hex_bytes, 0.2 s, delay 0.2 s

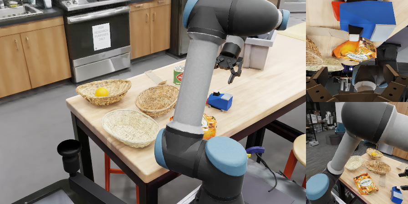R 261 572 1140, -44 57 -69, 85 3 -52, 85. Camera 701, 0 51 86, 100 0 0

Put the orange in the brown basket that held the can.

801804801800800800005
